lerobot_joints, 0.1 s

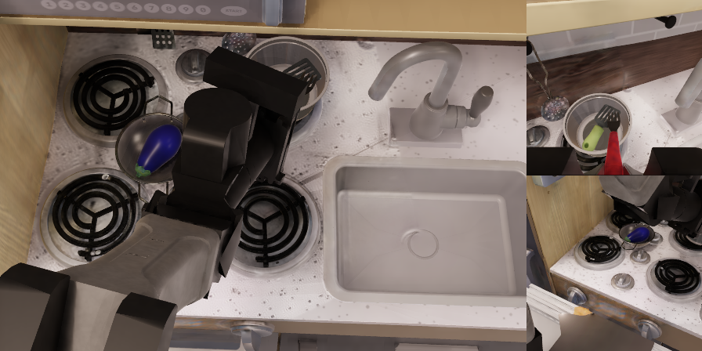R joints -12 102 45 32 10 5, 444 -120 93, 84 -36 -42, -39 -92 0, 18. Camera 70 -128 798, 41 2 -91, 5 -100 0
{"j1.pos": -11.9, "j2.pos": 102.0, "j3.pos": 44.8, "j4.pos": 32.4, "j5.pos": 10.1, "j6.pos": 4.6, "grip.pos": 24}

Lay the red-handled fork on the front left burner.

{"j1.pos": -10.9, "j2.pos": 96.0, "j3.pos": 41.5, "j4.pos": 38.9, "j5.pos": 3.1, "j6.pos": 2.1, "grip.pos": 0}
